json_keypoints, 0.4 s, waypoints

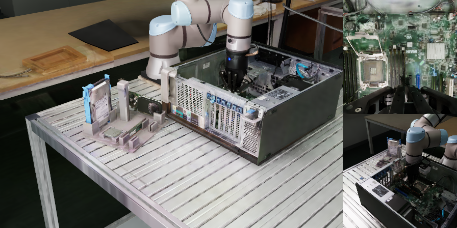R 410 -54 80, 0 0 -100, 100 -1 0, 3. Camera 1197 -1065 694, -65 60 -47, 68 74 0
{"arm": {"points": [409.5, -54.0, 199.9, 398.3, -54.2, 79.9, 421.3, -54.3, 80.0]}}

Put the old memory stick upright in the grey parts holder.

{"arm": {"points": [391.3, -113.5, 345.3, 380.8, -112.2, 225.4, 400.7, -110.1, 225.3]}}
